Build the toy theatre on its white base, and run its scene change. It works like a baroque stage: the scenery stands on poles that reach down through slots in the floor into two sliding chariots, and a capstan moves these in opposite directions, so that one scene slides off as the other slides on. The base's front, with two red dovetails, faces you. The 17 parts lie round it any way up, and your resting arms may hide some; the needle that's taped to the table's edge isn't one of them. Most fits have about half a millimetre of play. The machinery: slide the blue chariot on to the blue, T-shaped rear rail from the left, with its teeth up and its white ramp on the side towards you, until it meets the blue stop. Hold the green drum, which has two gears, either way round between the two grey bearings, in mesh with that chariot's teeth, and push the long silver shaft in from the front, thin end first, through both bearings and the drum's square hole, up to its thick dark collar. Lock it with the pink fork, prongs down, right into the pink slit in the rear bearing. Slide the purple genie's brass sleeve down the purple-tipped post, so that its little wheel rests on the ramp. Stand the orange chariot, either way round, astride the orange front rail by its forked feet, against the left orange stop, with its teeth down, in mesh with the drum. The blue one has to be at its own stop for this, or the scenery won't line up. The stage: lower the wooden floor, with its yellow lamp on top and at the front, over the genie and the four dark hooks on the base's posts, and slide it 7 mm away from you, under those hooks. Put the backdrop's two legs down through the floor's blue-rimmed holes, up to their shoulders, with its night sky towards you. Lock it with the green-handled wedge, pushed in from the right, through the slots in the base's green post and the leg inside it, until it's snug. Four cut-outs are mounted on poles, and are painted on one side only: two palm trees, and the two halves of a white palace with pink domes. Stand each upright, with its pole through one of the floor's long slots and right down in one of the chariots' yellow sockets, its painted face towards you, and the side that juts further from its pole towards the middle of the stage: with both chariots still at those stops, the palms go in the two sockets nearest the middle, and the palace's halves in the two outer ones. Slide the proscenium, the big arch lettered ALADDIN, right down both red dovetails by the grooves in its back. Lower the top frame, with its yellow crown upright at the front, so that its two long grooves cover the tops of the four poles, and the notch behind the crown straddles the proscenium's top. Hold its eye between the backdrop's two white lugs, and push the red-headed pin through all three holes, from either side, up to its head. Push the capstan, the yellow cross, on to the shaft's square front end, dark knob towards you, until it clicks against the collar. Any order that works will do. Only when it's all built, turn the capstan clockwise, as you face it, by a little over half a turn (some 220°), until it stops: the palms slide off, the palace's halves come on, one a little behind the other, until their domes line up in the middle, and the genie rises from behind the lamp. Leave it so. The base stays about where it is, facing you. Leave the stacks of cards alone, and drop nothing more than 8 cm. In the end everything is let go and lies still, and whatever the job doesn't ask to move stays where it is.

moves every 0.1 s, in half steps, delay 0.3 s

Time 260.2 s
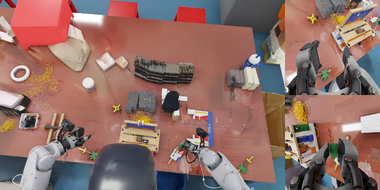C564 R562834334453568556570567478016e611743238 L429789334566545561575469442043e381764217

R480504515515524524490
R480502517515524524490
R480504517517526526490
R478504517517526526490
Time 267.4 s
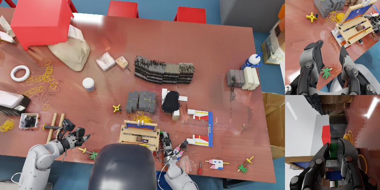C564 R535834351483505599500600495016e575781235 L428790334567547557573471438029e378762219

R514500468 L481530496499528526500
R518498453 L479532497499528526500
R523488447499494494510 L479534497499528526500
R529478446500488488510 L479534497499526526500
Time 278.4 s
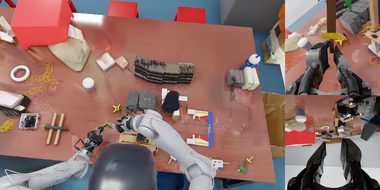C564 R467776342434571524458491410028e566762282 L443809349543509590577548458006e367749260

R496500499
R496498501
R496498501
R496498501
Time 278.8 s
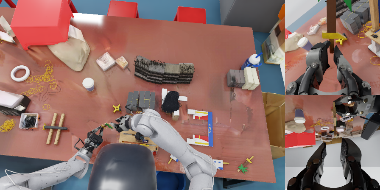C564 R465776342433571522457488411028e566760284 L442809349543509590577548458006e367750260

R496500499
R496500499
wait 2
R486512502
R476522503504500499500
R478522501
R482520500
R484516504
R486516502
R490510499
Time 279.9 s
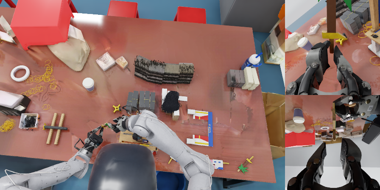C564 R461779343433571524457489410028e564760284 L442809349543509590577548458006e367750260

R492510501
R490510501e501494504
R490510501e499496504
R492510503
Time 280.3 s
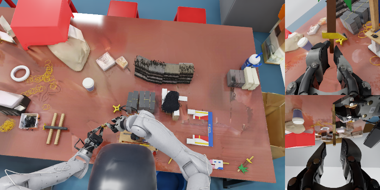C564 R459782344434571524457489411028e562761285 L442809349543509590577548458006e367750260

R495508505
R496504501
R498502500
R498502498502498500472
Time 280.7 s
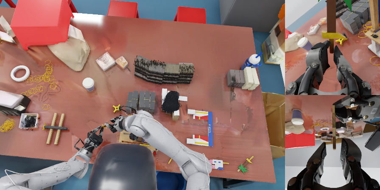C564 R457784345434571524457489411028e561760285 L442809349543509590577548458006e367750260

R498502498502498500472
R500502498502500500483
R500500500500500500495
R500500500500500500495
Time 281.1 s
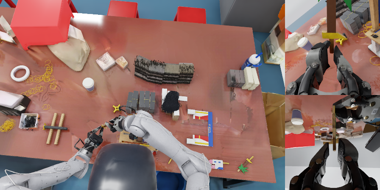C564 R457784345433571524457490410011e561760285 L442809349543509590577548458006e367750260

R500500500500500500495
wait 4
L500498500500500500515
L500498500500500500515
L500498500500500500512
L500500500
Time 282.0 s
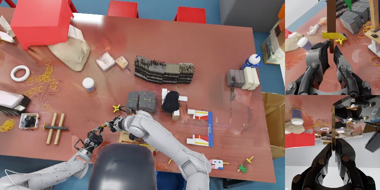C564 R456784345434571524457490410006e561761285 L442809349543509590577548458007e367750260

hold
hold
hold
L497500494
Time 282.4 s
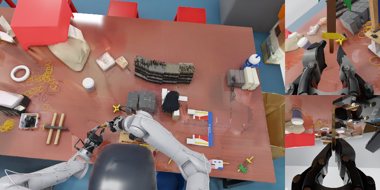C564 R456784345434571524457490410006e561761285 L443809349543509590577548458019e366749260

L494498487
L486498470
L480498456
L464500452
L454500455e477476461
L464502472e486486466
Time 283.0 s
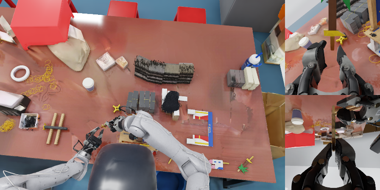C564 R456784345434571524457490410006e561761285 L441808346543508590577548459019e365748258

L469500480
L468498484
L462502487
L470502490
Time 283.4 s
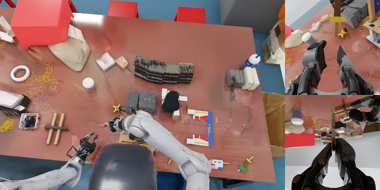C564 R456784345434571524457490410005e561761285 L434808339543509590577548458019e361744252

L475502493
L483502494
L483502496
L483502496
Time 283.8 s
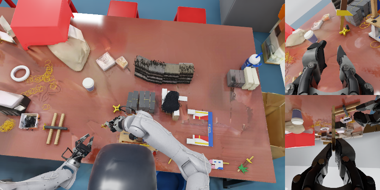C564 R456784345434571524457490410005e561761285 L428807336543509590577548458019e359740251

L483502496e496498486
L485502496e498498484
L483502496
L488502498
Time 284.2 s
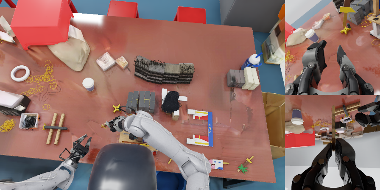C564 R456784345434571524457490410005e561761285 L425807336543509590577548458019e358739250

L492502499
hold
hold
hold
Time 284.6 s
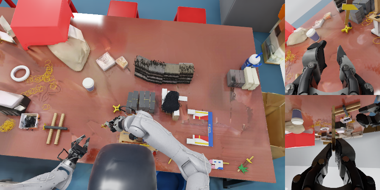C564 R456784345434571524457490410005e561760285 L423807335543509590577548458019e358738248

hold
R510500499499496496495
R518498498499494492495
R541498503500488482495
R555500503499484474495
R566502508500484470495
R569504503500482468495
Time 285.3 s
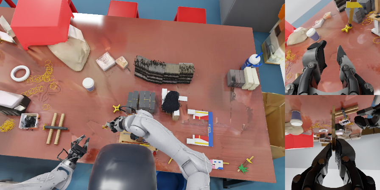C564 R459784343436574521460491409005e561759286 L423807335543509590577548458019e358738248

R571510503498480468495e526440527
R567512506498480470495e526438527
R550508512501490480495
R539510509502494484495
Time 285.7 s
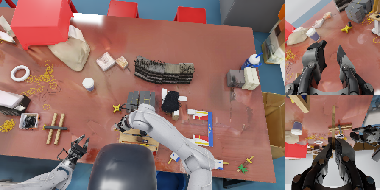C564 R471785342450586511473497404005e564752290 L423807335543509590577548458019e358738248

R540516501500490482495
R539516503498490482495e512458513
R527508505498494488495e514454514
R525510509503496490495
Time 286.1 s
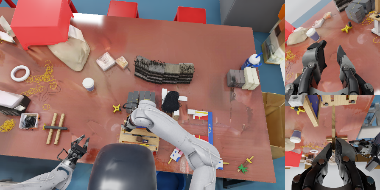C564 R480788343463593507482500402005e567744294 L423807335543509590577548458019e358738248

R519512506501496492495
R516514502499498494495
R512512502499498496495e507478505
R512512502501498496495e507474505
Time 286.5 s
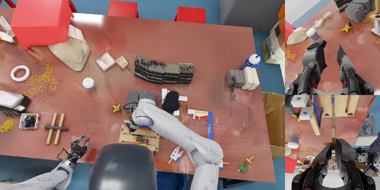C564 R485790342470595504487500401005e568738295 L423807335543509590577548458019e358738248

R515506506
R509506505
R502510504
R502510504
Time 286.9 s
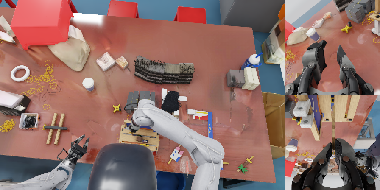C564 R486793342472596503489500401005e569736296 L423807335543509590577548458019e358738248

R504506501e501488504
R502502502e501488504
R507500505
R502500504
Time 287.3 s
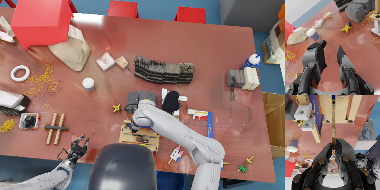C564 R487794342473596504489501401005e569736296 L423807335543509590577548458019e358738248

R502500504
R502500504
R502500504
R502500504
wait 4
R502506500
R502512500498500500495
R500514498
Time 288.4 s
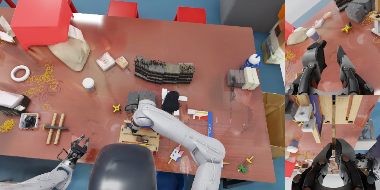C564 R487794343473596504489501401005e570735296 L423807335543509590577548458019e358738248

R500512498
R496508497
R498506496
R496508497
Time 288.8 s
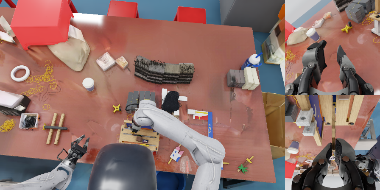C564 R488796343473596504488500401005e570735296 L423807335543509590577548458019e358738248

R496512497
R498514496
R498516498
R498512498
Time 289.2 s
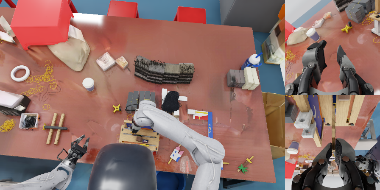C564 R488797343473596504488500401005e570736296 L423807335543509590577548458019e358738248

R498506496
R498502496
hold
hold
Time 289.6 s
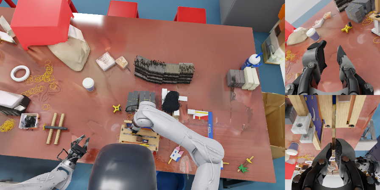C564 R488800343473596503488500401005e569737296 L423807335543509590577548458019e358738248

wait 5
R500510500
R500518500
R500520500
R500516502
R500510502
R500510502502502500495
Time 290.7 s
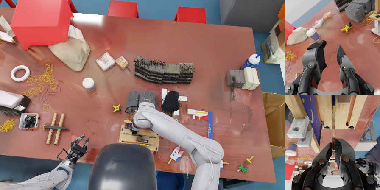C564 R487802343473596503489500401005e569738295 L423807335543509590577548458019e358738248

R500512502
R500514500
R500508502
R500504502
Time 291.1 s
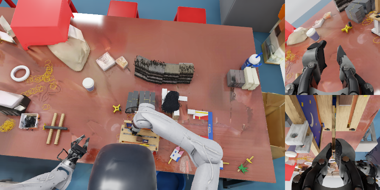C564 R487804343473596504489501401005e569739295 L423807335543509590577548458019e358738248

hold
hold
hold
R500500500500500500514
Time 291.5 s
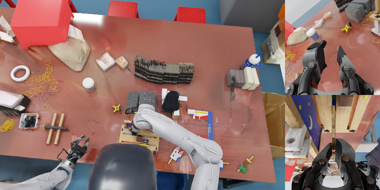C564 R487806343473596504488501401005e569739295 L423807335543509590577548458019e358738248

R500500500500500500513
R500500500500500500511
hold
hold
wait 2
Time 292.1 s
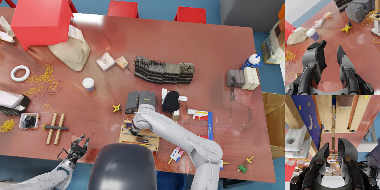C564 R487806343473596504488501401015e569739295 L423807335543509590577548458019e358738248

R502492500
R504486499
R510468501
R516452500
R522448501509506505512
R526454501515510508512
R532476496522512511508
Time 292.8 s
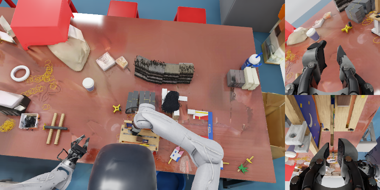C564 R488804342473596503489500401015e569738295 L423807335543509590577548458019e358738248

R531490494528514515500
R537504487530514514500
R538506485530512514500
R538508483532510512500
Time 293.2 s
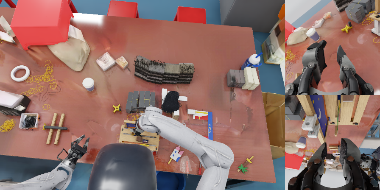C564 R492795343469594515482510402025e578736291 L423807335543509590577548458019e358738248

R538510483532510512500
R538512481532506510500
R540514483533504508500
R540514481535500504500
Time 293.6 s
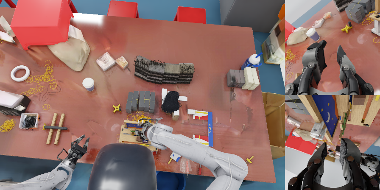C564 R498794342461581543471534410025e593740278 L423807335543509590577548458019e358738248

R542516479532496498500
R542516481532496496500
R542516483534496498500
R542518481534494498500
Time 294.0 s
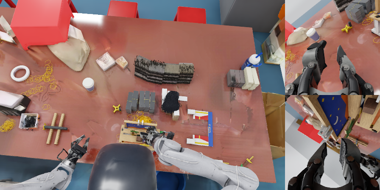C564 R505795340458565563468555423025e602742266 L423807335543509590577548458019e358738248

R544520482534494496500
R544520484533494492500
R546522484531494490500
R544522484528490484500e513498460
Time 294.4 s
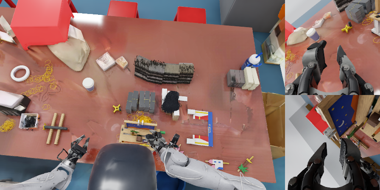C564 R512796338455546577472574439025e607741256 L423807335543509590577548458019e358738248

R546524484526490481500e512496464
R549520486528490478500
R547520486527490476500
R547520488525490477500
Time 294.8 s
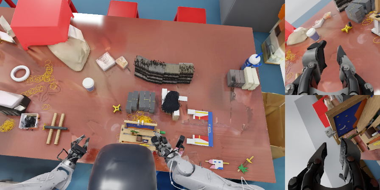C564 R518798335452531582481587455025e610741250 L423807335543509590577548458019e358738248

R547518488525490477500
R547520488523490473500
R547520488521490471500
R547518488520492469500
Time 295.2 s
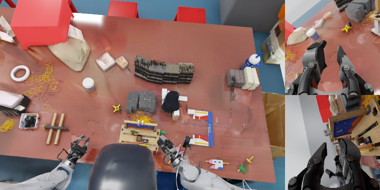C564 R527800333449520583500597476025e612739245 L423807335543509590577548458019e358738248

R549518490520492469500
R543518489519492471500
R539514493515496476500
R531512492512496480500
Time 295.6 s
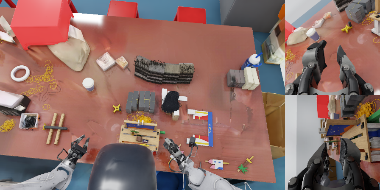C564 R534803330446518582521597493025e613737242 L423807335543509590577548458019e358738248

R520508496507498489500
R518506498505500491500
R516504496507498489500
R520506496506498487500
